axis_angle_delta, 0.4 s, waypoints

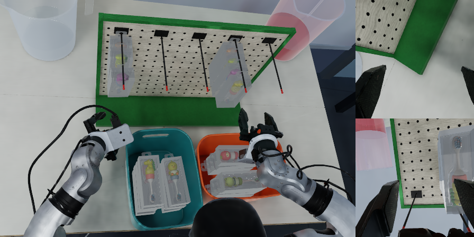R 339 -175 265, 93 -9 -35, 12 99 6, 61. L 349 168 119, 67 -34 -67, -74 -41 -53, 82. Camera 8 211 978, 39 -24 -89, -7 -97 23

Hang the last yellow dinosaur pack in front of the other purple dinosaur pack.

right position: -1.7 -6.4 -4.1; rotation: 0.15 0.96 -0.24 33.1; gripper: 6.0
left position: -0.9 -1.1 0.3; rotation: 0.76 0.17 -0.63 34.2
